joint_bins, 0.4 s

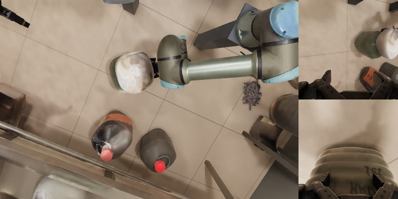R joints 214 30 81 -235 -91 -3, -367 3 128, -31 47 -83, -80 -60 -4, 88. L joints 206 -59 114 -129 -71 -65, -402 621 637, -18 -41 -89, 1 -91 42, 87. Camera -314 85 1531, -18 -14 -97, 43 -90 5

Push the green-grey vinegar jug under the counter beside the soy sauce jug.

129 131 130 127 127 128 255 128 128 128 128 128 128 253
